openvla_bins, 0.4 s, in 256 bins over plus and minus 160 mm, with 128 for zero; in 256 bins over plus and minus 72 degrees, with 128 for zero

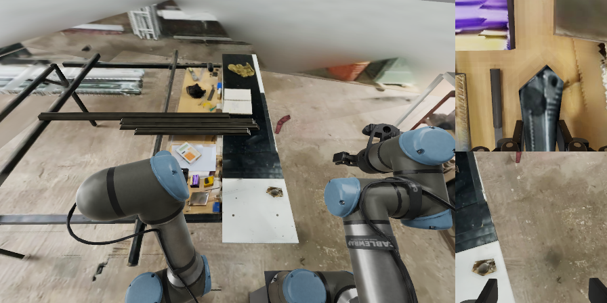R 421 48 676, 13 18 97, 95 24 -18, 88. L -291 216 1106, -2 62 78, 2 78 -62, 34. Camera 1027, 2 -62 -78

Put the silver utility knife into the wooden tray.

128 128 128 128 128 128 255 128 129 128 128 128 128 131
